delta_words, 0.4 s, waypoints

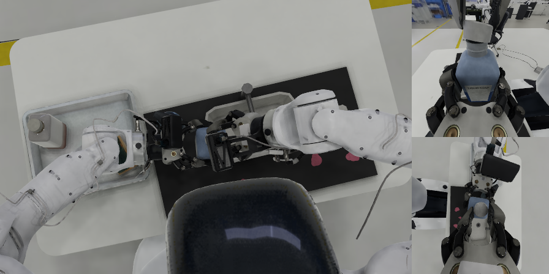R 20 1044 155, -73 68 -3, -23 -21 95, 32. L 14 1132 157, 99 10 7, 8 -1 -100, 72. Camera 1348, 0 99 15, 100 0 0

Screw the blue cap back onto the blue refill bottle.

R left 6 away 4 tipnear 3 tipright 4 close 32 L right 0 tipaway 0 close 40
